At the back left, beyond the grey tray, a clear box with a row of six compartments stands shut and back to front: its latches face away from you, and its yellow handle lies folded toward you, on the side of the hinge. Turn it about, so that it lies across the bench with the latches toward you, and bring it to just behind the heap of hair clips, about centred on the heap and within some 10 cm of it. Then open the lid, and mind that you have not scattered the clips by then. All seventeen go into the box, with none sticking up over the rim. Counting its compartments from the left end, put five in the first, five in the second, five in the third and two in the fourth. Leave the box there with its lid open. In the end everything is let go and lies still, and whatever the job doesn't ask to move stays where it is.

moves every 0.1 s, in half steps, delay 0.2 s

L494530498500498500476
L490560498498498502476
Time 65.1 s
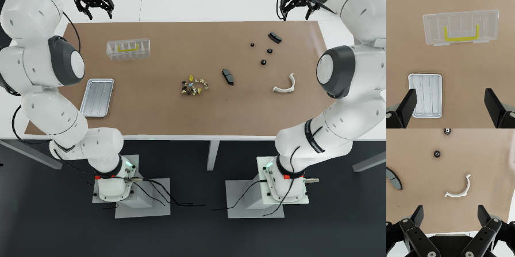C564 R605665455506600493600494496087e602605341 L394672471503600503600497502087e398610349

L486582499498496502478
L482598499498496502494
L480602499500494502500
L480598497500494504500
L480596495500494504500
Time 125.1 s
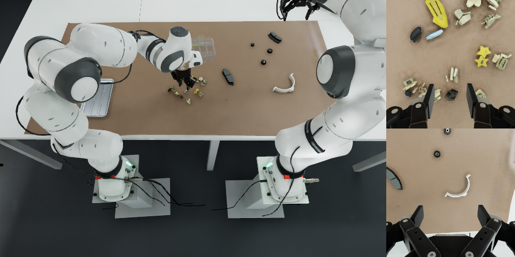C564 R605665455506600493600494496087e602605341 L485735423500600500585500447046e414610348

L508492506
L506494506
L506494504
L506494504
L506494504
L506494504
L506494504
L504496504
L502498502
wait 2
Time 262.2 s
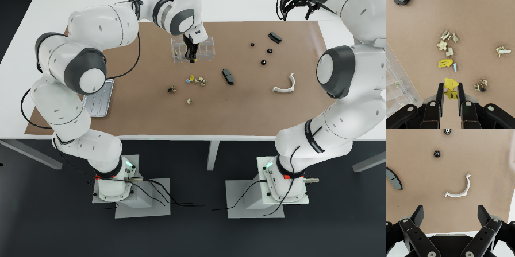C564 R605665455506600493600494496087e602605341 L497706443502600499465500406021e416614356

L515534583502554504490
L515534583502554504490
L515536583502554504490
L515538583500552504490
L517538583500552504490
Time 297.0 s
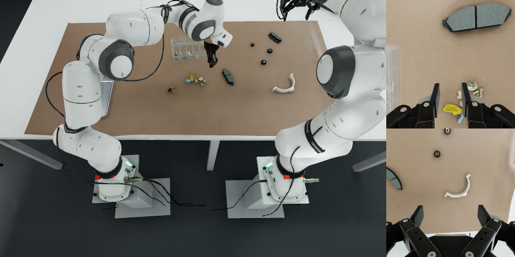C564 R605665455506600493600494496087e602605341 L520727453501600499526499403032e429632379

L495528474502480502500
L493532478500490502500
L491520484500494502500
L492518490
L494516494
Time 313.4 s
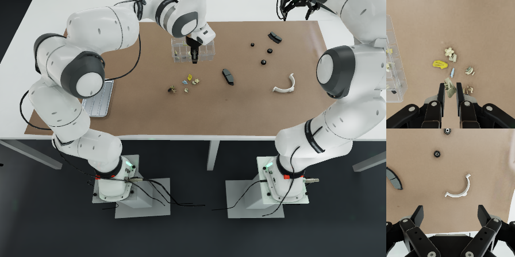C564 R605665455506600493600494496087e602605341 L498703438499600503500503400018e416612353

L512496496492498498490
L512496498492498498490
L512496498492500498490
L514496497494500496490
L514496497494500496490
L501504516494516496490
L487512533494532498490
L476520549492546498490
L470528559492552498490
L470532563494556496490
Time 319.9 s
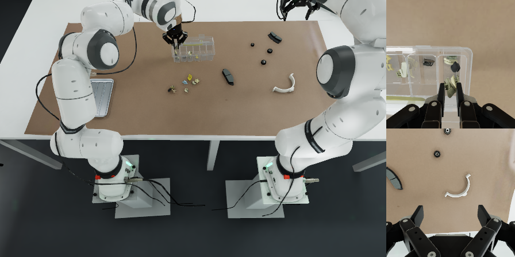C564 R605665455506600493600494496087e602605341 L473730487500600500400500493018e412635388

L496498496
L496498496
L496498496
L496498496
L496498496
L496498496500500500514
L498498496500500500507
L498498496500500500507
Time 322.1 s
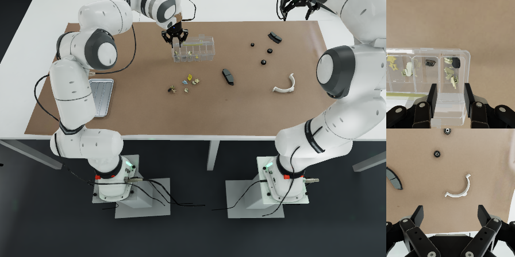C564 R605665455506600493600494496087e602605341 L474726484499600499400499491045e411632385

L511494414502472496500
L514496403502466496500
L509496424502474496500
L509494420504472496500
L513492415504470496500
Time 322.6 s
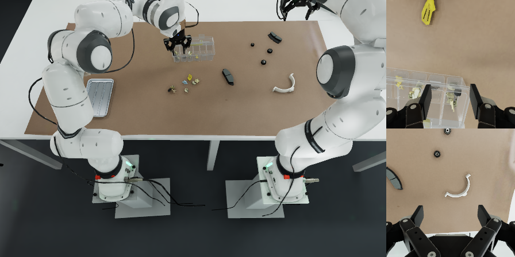C564 R605665455506600493600494496087e602605341 L477725470498600498402498478054e411624377

L516492405504466496500
L511492426504474496500
L511490424504474496500
L513490419504470496500
L519490409504466496500
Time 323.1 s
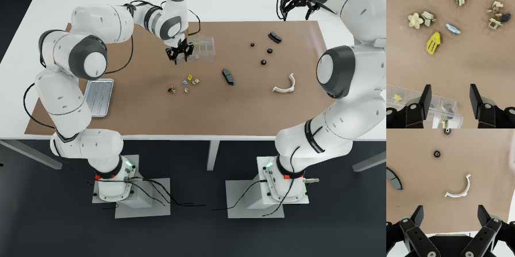C564 R605665455506600493600494496087e602605341 L480725455498600498406498465054e412618367

L515490427504474496500
L515490423504474496500
L517490419504470496500
L521492413506466496500
L517492429506472496500
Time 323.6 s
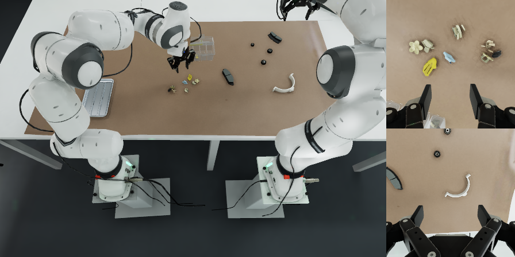C564 R605665455506600493600494496087e602605341 L482725442498600498412497453054e412614358

L514504441506476496500
L510514454506480494500
L513522461504482494500
L513520467504484494500
L513518477504486494500
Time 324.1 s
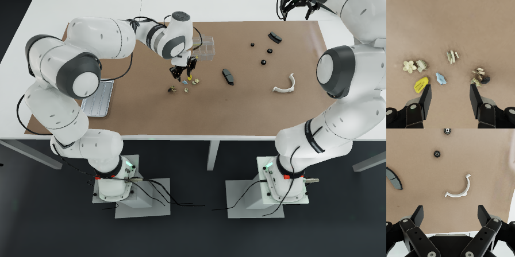C564 R605665455506600493600494496087e602605341 L484727430497600498418497443054e413611351

L514514487504488494500
L512514492504490494500
L512514496504492494500
L514516497504492494500
L514516499504492494500
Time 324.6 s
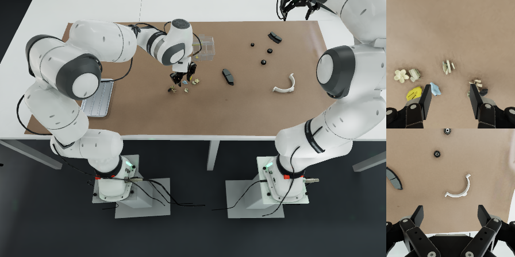C564 R605665455506600493600494496087e602605341 L484732427498600498420497440054e413611350

L516518499504494494500
L516514501504494496500
L516510503504494496500
L516506505502494496500
L518506505504494496500
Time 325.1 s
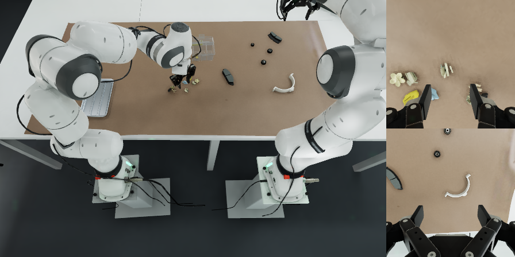C564 R605665455506600493600494496087e602605341 L484734426498600499420498440054e413611350

L516506505504494496500
L516506505504494496500
L516506505504494496500
L516504505504494496500
L516504507504494496500
L514504505502496496500
L510506506
L510506506
L510506506
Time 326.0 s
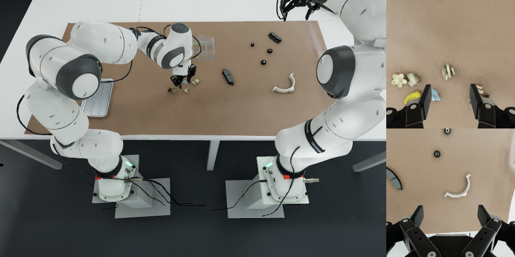C564 R605665455506600493600494496087e602605341 L485734426499600499421499439054e413611350

L510506506
L510504506
L510506506
L508506506
L506504504
L506504504
L506502504
L508502504
L508502504
L508502504
L506502504
L506502504
L506504504
L506504502
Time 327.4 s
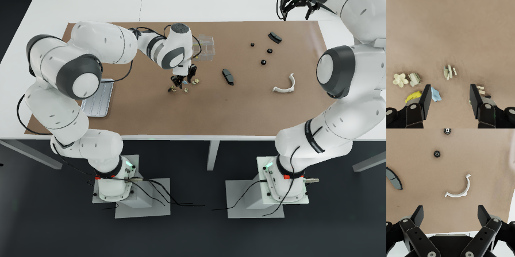C564 R605665455506600493600494496087e602605341 L485734426500600500421500439054e413611351

L506502502
L506502502
L504502502
L504502502
L504502504
L504502504
L504502502
L504502502
L506520502
L504532502
L504542502
L504536504
L504532504
L504526504
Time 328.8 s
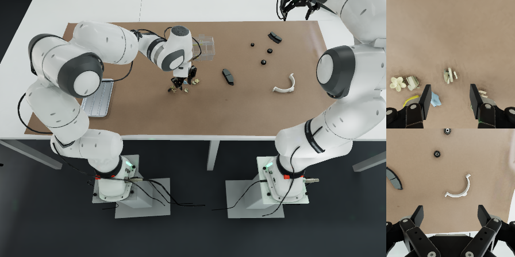C564 R605665455506600493600494496087e602605341 L486738426500600500421500438054e414612353

L504524504
L502522504
L502522504
L502522504
L502520504
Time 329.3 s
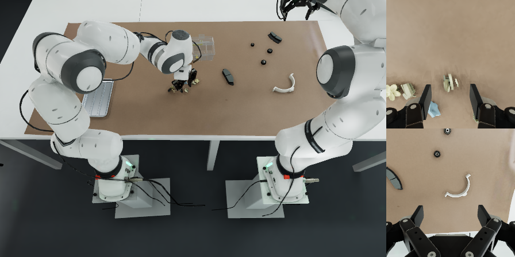C564 R605665455506600493600494496087e602605341 L486743426500600499421500438054e414613356

L502514504
L502508506
L502504506
L502502506
L502502506
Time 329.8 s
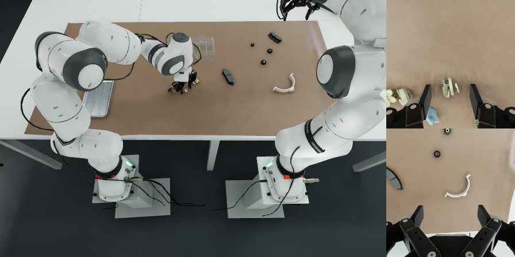C564 R605665455506600493600494496087e602605341 L486745426500600499421500438054e414614358

L502502506
L502502504
hold
L502500502500498500460
L500500502500500500460
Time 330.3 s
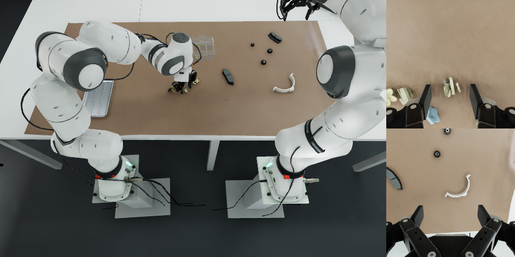C564 R605665455506600493600494496087e602605341 L486746426500600500421500438054e414614358

L500498502500500500460
L500498502500500500463
L500498502500500500478
L500498502500500500480
L500498502500500500480
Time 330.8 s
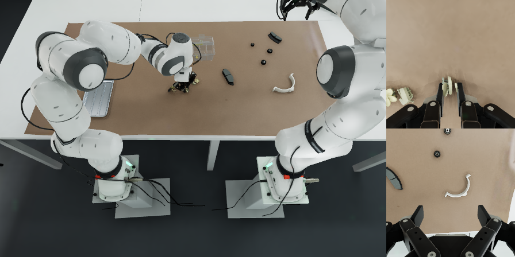C564 R605665455506600493600494496087e602605341 L486746426500600500422500438020e414614358

L500498502500500500480
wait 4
L500462500
L502424500
L500404498500484500490
L496394490498468502490
L489396484498456502490
L489402480498450502490
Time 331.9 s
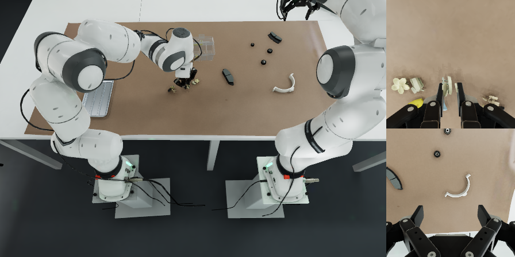C564 R605665455506600493600494496087e602605341 L487739429501600501424501435020e414613356

L489410484498448500490
L490414488496446500490
L490418494496446500490
L490418500496446500490
L490420504496446498490
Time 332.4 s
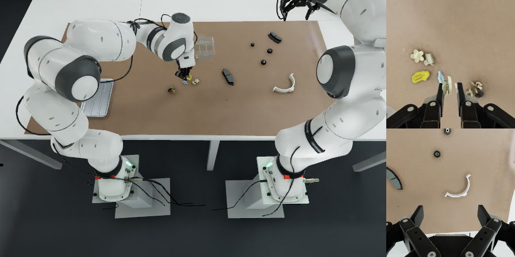C564 R605665455506600493600494496087e602605341 L487724431500600502449502414020e413610348

L488420504494446498490
L488420504494446498490
L488418504494446498490
L490438496496462498490
L492458488496478498490
